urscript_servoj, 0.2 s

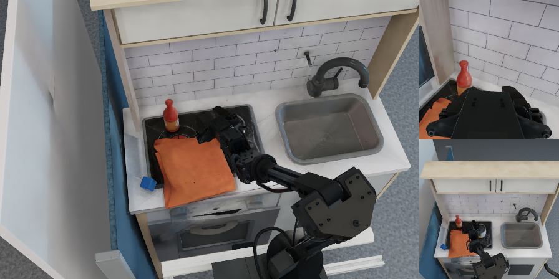R joints 18 -10 56 7 -25 -10, 310 89 116, 91 22 -35, 27 -95 12, 36. Camera -186 214 886, 50 -13 -86, -24 -97 0
servoj([0.3158, -0.1758, 0.9847, 0.1266, -0.4411, -0.1742])
rq_move(62)

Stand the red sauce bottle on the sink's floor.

servoj([0.4087, 0.0715, 0.8875, 0.0493, -0.6982, -0.0068])
rq_move(65)
